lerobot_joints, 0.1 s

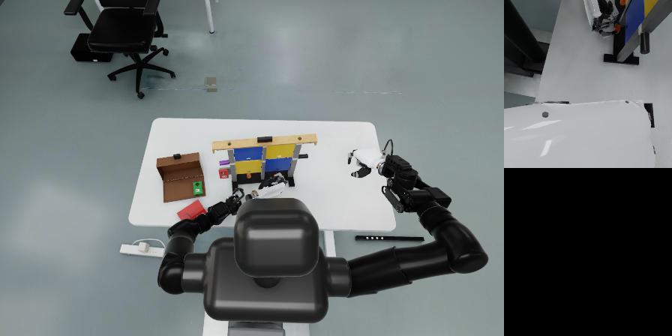R joints 160 -61 -88 102 -47 8 4, 400 -324 278, -3 50 -87, 98 18 7, 37, tips -54 109 197, -55 181 186, -64 128 153, -84 130 144, -104 131 134. L joints -35 0 -30 -66 -123 12 3, 462 -56 67, 83 -10 -55, -19 -97 -12, 17, tips 38 130 191, 45 178 196, 56 130 159, 76 134 150, 96 137 141. Camera -93 30 1190, 47 2 -88, 3 -100 -1
{"right_j1.pos": 160.2, "right_j2.pos": -61.5, "right_j3.pos": -88.5, "right_j4.pos": 102.4, "right_j5.pos": -46.7, "right_j6.pos": 7.5, "right_j7.pos": 4.1, "right_grip.pos": 38, "right_thumb_x.pos": -53.6, "right_thumb_y.pos": 108.8, "right_thumb_z.pos": 196.7, "right_index_x.pos": -55.0, "right_index_y.pos": 181.0, "right_index_z.pos": 186.2, "right_middle_x.pos": -63.5, "right_middle_y.pos": 128.3, "right_middle_z.pos": 152.6, "right_ring_x.pos": -84.0, "right_ring_y.pos": 130.5, "right_ring_z.pos": 144.3, "right_little_x.pos": -103.5, "right_little_y.pos": 130.9, "right_little_z.pos": 133.9, "left_j1.pos": -35.3, "left_j2.pos": 0.0, "left_j3.pos": -29.9, "left_j4.pos": -65.7, "left_j5.pos": -123.4, "left_j6.pos": 11.9, "left_j7.pos": 3.3, "left_grip.pos": 18, "left_thumb_x.pos": 38.2, "left_thumb_y.pos": 129.6, "left_thumb_z.pos": 190.7, "left_index_x.pos": 44.9, "left_index_y.pos": 177.8, "left_index_z.pos": 195.6, "left_middle_x.pos": 55.6, "left_middle_y.pos": 130.4, "left_middle_z.pos": 159.0, "left_ring_x.pos": 75.7, "left_ring_y.pos": 134.3, "left_ring_z.pos": 150.1, "left_little_x.pos": 95.6, "left_little_y.pos": 137.5, "left_little_z.pos": 141.0}

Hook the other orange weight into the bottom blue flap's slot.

{"right_j1.pos": 160.2, "right_j2.pos": -61.5, "right_j3.pos": -88.5, "right_j4.pos": 102.4, "right_j5.pos": -46.7, "right_j6.pos": 7.5, "right_j7.pos": 4.1, "right_grip.pos": 43, "right_thumb_x.pos": -53.7, "right_thumb_y.pos": 109.0, "right_thumb_z.pos": 196.7, "right_index_x.pos": -55.1, "right_index_y.pos": 180.6, "right_index_z.pos": 186.3, "right_middle_x.pos": -63.5, "right_middle_y.pos": 128.3, "right_middle_z.pos": 152.6, "right_ring_x.pos": -84.0, "right_ring_y.pos": 130.5, "right_ring_z.pos": 144.3, "right_little_x.pos": -103.5, "right_little_y.pos": 130.9, "right_little_z.pos": 133.9, "left_j1.pos": -36.1, "left_j2.pos": -0.6, "left_j3.pos": -29.7, "left_j4.pos": -65.1, "left_j5.pos": -123.5, "left_j6.pos": 11.8, "left_j7.pos": 3.0, "left_grip.pos": 0, "left_thumb_x.pos": 38.2, "left_thumb_y.pos": 129.6, "left_thumb_z.pos": 190.7, "left_index_x.pos": 44.9, "left_index_y.pos": 177.8, "left_index_z.pos": 195.6, "left_middle_x.pos": 55.6, "left_middle_y.pos": 130.4, "left_middle_z.pos": 159.0, "left_ring_x.pos": 75.7, "left_ring_y.pos": 134.3, "left_ring_z.pos": 150.0, "left_little_x.pos": 95.6, "left_little_y.pos": 137.5, "left_little_z.pos": 141.0}
